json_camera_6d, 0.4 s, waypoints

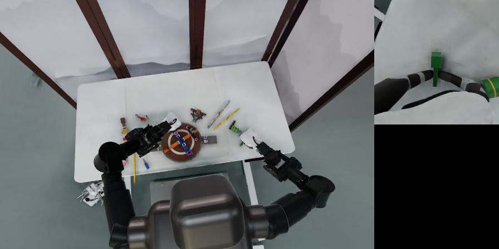R 311 97 1280, 2 36 93, -67 -69 28, 4, tips -28 137 180, -33 160 188, -34 130 137, -57 133 135, -75 133 133. L -82 26 1241, -14 48 87, 79 -47 39, 42, tips 49 123 184, 55 179 191, 48 129 136, 70 130 131, 89 132 128. Camera 1244, -2 -36 -93
{"right": {"position": [0.311, 0.097, 1.280], "rotation": [-0.741, 0.630, -0.232, -0.672, -0.686, 0.281], "gripper": 0.004, "thumb": [-0.028, 0.137, 0.180], "index": [-0.033, 0.160, 0.188], "middle": [-0.034, 0.130, 0.137], "ring": [-0.057, 0.133, 0.135], "little": [-0.075, 0.133, 0.133]}, "left": {"position": [-0.082, 0.026, 1.241], "rotation": [-0.597, -0.739, 0.313, 0.790, -0.474, 0.387], "gripper": 0.042, "thumb": [0.049, 0.123, 0.184], "index": [0.055, 0.179, 0.191], "middle": [0.048, 0.129, 0.136], "ring": [0.070, 0.130, 0.131], "little": [0.089, 0.132, 0.128]}}

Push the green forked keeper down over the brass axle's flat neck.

{"right": {"position": [0.312, 0.092, 1.272], "rotation": [-0.745, 0.628, -0.224, -0.666, -0.694, 0.272], "gripper": 0.000, "thumb": [-0.028, 0.137, 0.180], "index": [-0.033, 0.160, 0.188], "middle": [-0.034, 0.130, 0.137], "ring": [-0.057, 0.133, 0.135], "little": [-0.075, 0.133, 0.133]}, "left": {"position": [-0.082, 0.026, 1.241], "rotation": [-0.597, -0.738, 0.313, 0.790, -0.475, 0.387], "gripper": 0.046, "thumb": [0.049, 0.124, 0.183], "index": [0.055, 0.179, 0.191], "middle": [0.048, 0.129, 0.136], "ring": [0.069, 0.130, 0.131], "little": [0.089, 0.132, 0.128]}}
